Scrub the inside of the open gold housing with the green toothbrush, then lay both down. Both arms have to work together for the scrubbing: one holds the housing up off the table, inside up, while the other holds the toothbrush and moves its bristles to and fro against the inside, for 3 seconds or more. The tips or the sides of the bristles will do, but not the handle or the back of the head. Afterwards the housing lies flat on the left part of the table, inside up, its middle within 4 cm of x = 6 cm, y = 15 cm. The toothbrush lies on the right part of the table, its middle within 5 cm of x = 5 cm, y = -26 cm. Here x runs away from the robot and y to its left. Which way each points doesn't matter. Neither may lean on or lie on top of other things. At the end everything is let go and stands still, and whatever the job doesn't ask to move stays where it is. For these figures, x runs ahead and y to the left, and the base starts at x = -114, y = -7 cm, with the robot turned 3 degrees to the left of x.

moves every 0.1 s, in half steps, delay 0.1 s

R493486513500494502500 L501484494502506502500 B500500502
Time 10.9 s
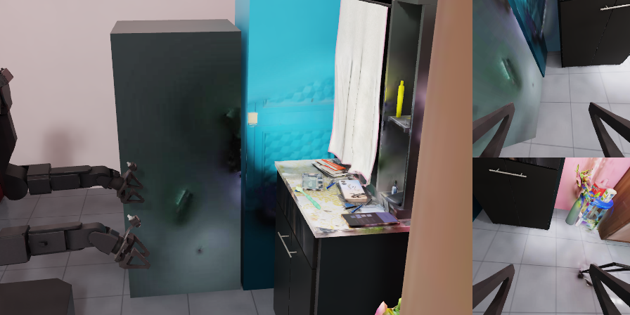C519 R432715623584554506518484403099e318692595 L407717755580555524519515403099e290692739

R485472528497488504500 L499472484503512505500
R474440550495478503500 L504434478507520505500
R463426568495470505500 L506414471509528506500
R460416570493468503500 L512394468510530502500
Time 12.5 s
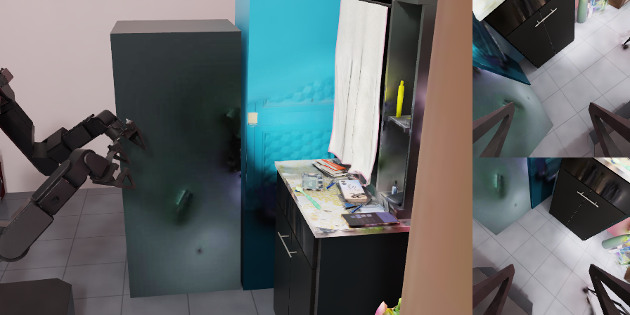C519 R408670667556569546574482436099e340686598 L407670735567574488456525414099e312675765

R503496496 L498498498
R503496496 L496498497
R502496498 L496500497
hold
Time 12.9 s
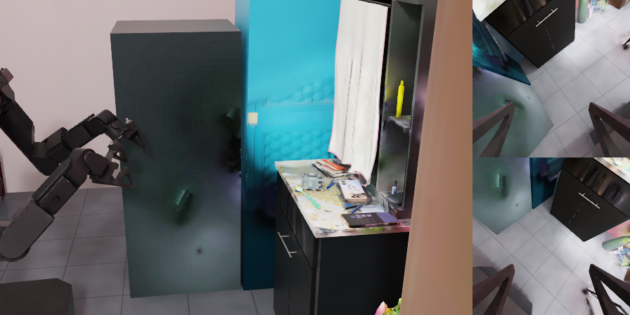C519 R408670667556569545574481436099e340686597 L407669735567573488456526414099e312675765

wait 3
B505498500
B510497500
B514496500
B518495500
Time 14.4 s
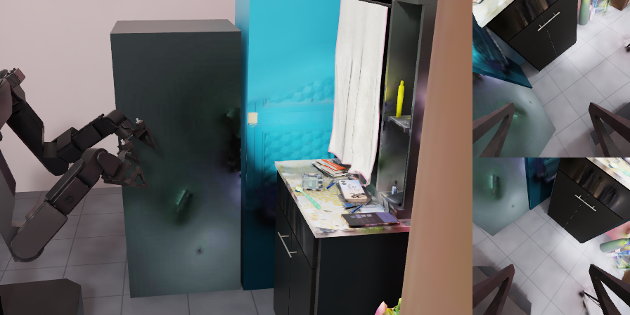C519 R419670666556569545575481436099e352685596 L418669734567573488456526414099e323675765

B520493500
B520494500
B520494500
B520494500
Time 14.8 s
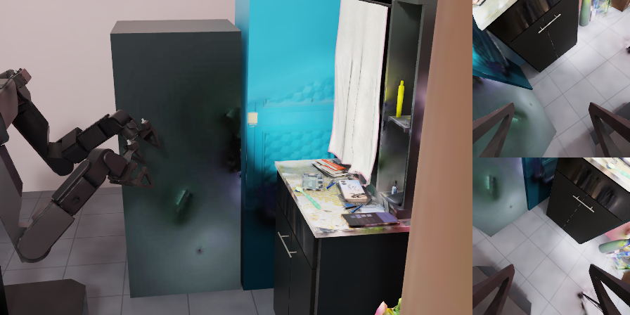C519 R424670665556569545575481436099e357685595 L423669733567573488456526414099e328675764

B520494500
B520494500
B520494500
B520494500
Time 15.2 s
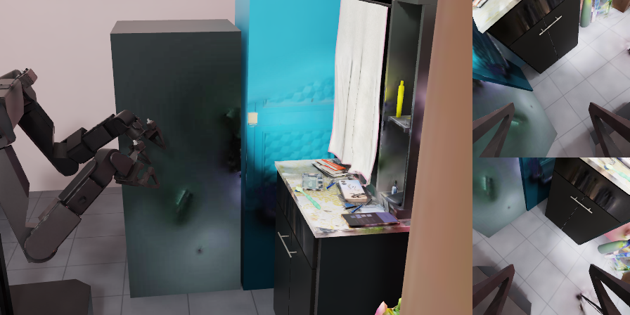C519 R429670665556569545575481436099e362685595 L428669733567573488456526414099e333675764

B520494500
B520494500
B520494500
B520494500
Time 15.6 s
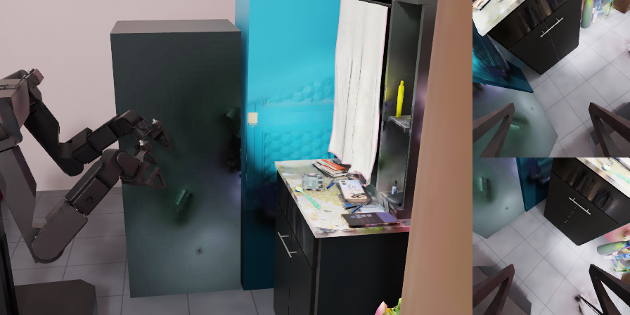C519 R434670664556569545575481436099e367685594 L433669732567573488456526414099e338675763

B520494500
B520494500
B520494500
B520494500
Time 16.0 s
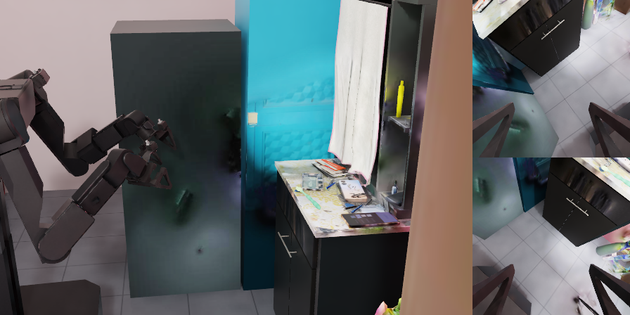C519 R439670664556569545575481436099e372685594 L438669732567573488456526414099e343675763

B520494500
B519494500
B519493500
B519493500
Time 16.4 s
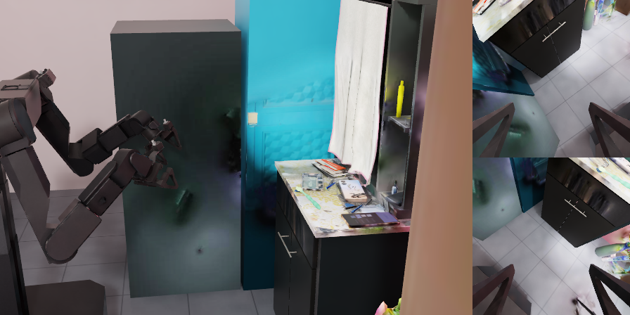C519 R444670663556569545575481436099e377685594 L443669731567573488456526414099e348675762

B520493500
B520494500
B520494500
B520494500
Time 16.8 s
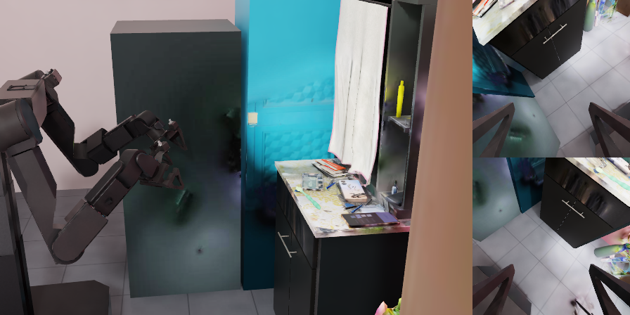C519 R449670663556569545575481436099e381685593 L448669731567573488456526414099e353675762

B520494500
B520494500
B520494500
B520494500
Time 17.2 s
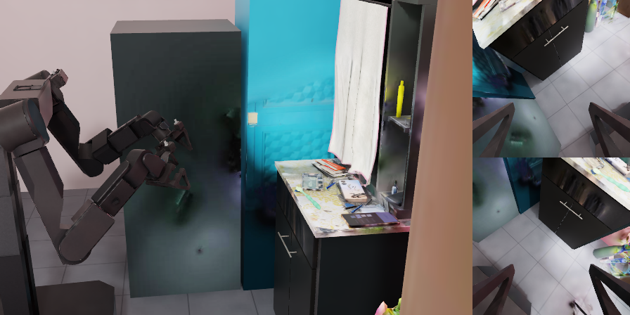C519 R454670662556569545575481436099e386685593 L453669730567573488456526414099e358675761

B520494500
B520494500
B520494500
B520494500
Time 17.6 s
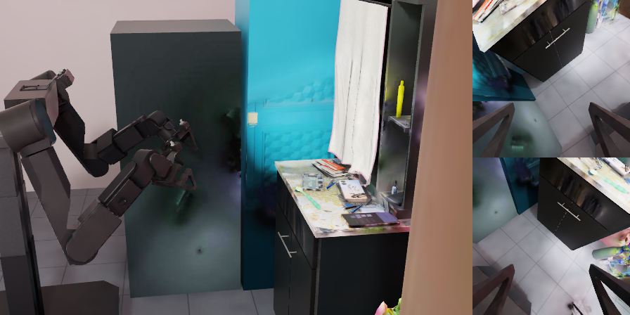C519 R459670662556569545575481436099e391685592 L458669730567573488456526414099e363675761

B520494500
B520494500
B520494500
B520494500
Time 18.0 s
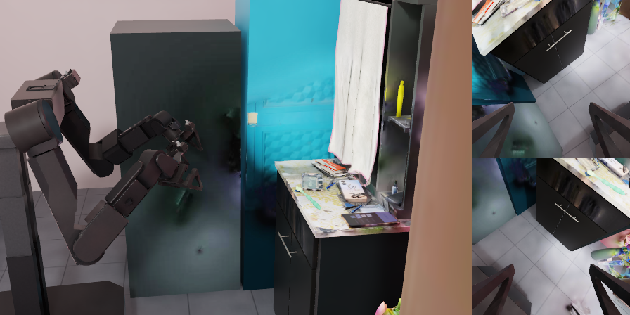C519 R464670662556569545575481436099e396685592 L462669730567573488456526414099e367675760

B520494500
B520493500
B520493500
B520493500
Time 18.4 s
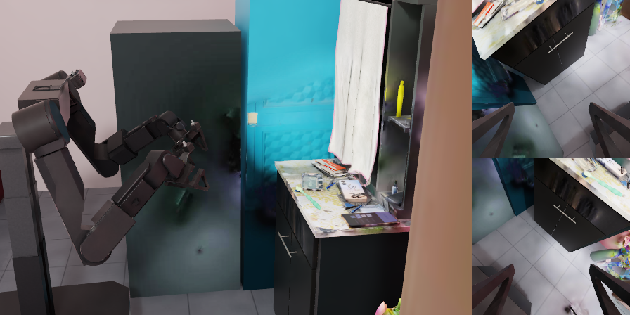C519 R469670661556569545575481436099e401685591 L467669729567573488456526414099e372675760

B520494500
B520494500
B520494500
B520494500
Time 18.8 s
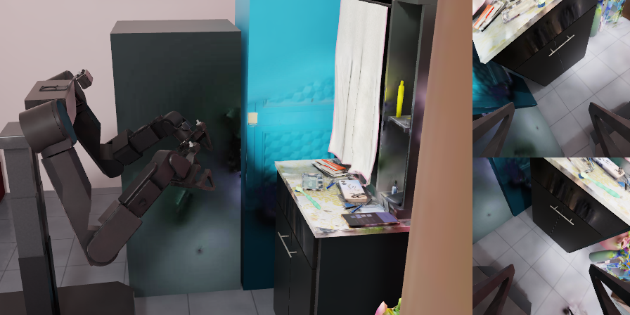C519 R474670660556569545575481436099e406685591 L472669728567573488456526414099e377675759

B520494500
B520494500
B520494500
B520494500
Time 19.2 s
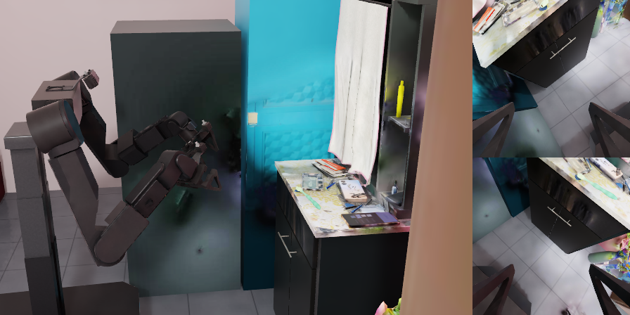C519 R478670660556569545575481436099e411685590 L477669728567573488456526414099e382675759

B520494500
B520494500
B519494500
B519494500
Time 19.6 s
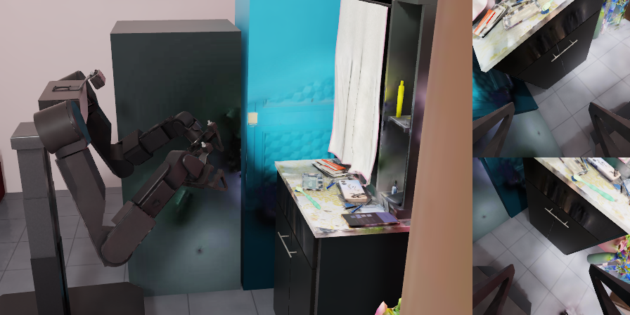C519 R483670660556569545575481436099e416685590 L482669728567573488456526414099e387675758

B519494500
B520494500
B520494500
B520494500
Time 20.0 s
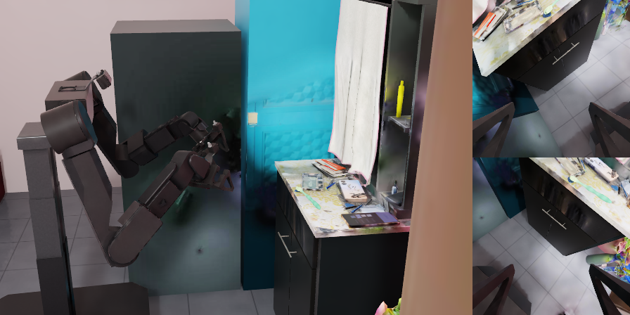C519 R488670659556569545575481436099e421685589 L487669727567573488456526414099e392675758

B520494500
B520493500
B520493500
B520493500
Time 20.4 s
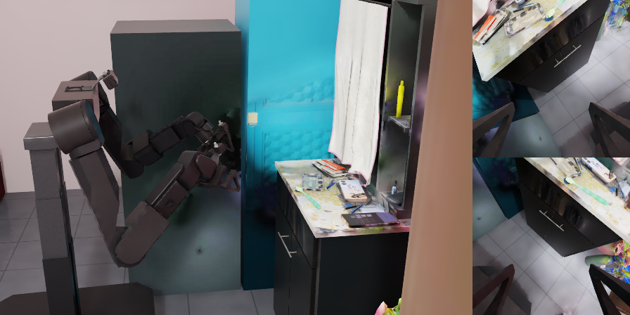C519 R493670659556569545575481436099e426685589 L492669727567573488456526414099e397675757

B520494500
B520494500
B520494500
B520494500
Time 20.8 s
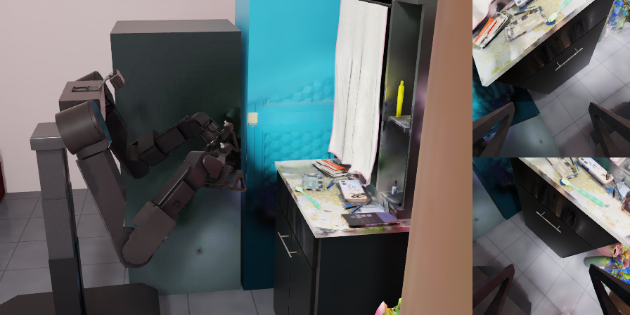C519 R498670658556569545575481436099e431685588 L497669726567573488456526414099e402675757

B520494500
B520494500
B520494500
B520494500
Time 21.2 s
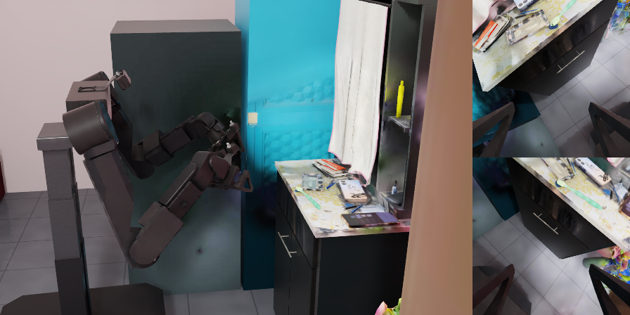C519 R503670658556569545575481436099e436685588 L502669726567573488456526414099e407675756

B520494500
B520494500
B520494500
B520494500
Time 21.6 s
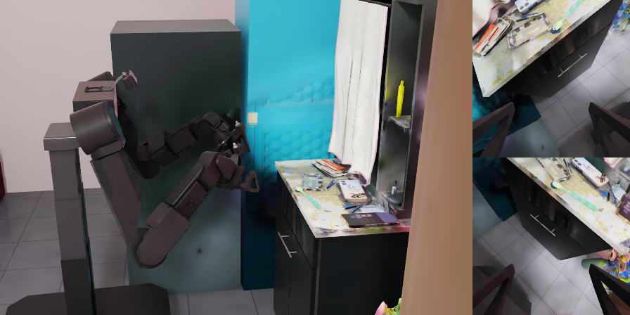C519 R508670657556569545575481436099e441685587 L507669725567573488456526414099e412675756

B520494500
B520494500
B520494500
B520494500
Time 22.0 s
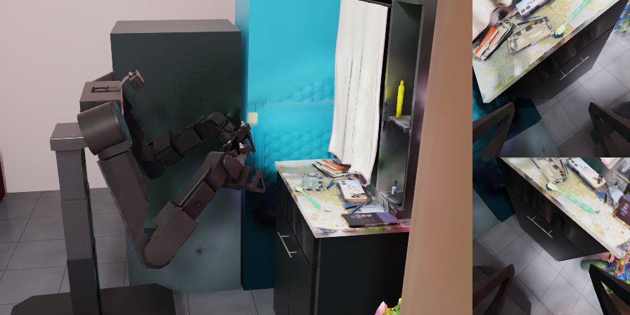C519 R513670657556569545575481436099e446685587 L512669725567573488456526414099e417675756

B520493500
B520493500
B520493500
B520494500
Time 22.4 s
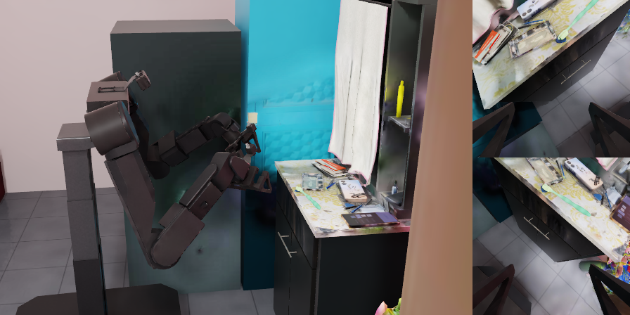C519 R518670656556569545575481436099e451685586 L517669724567573488456526414099e422675755

B520494500
B520494500
B520494500
B520494500
